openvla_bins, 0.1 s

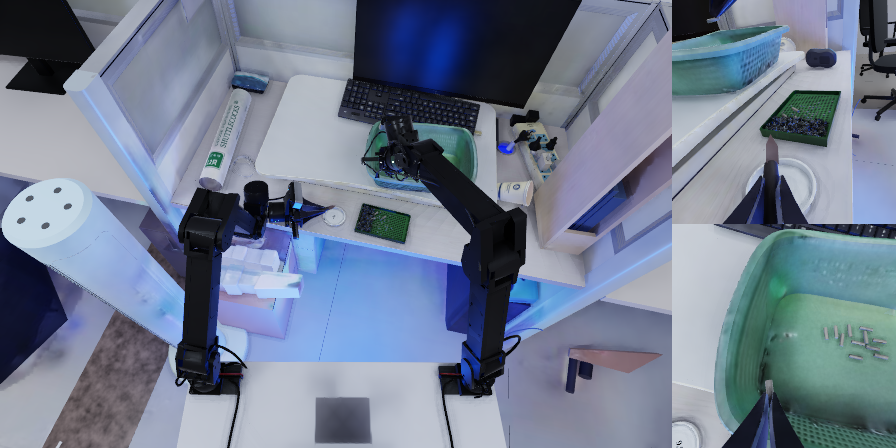R 140 -171 991, -8 -17 98, 100 -3 8, 3. L -43 -39 1047, 98 -6 17, 13 89 -44, 11. Camera 873, 2 -51 -86

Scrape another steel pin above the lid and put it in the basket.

133 126 133 125 131 130 0 128 128 128 128 128 128 0
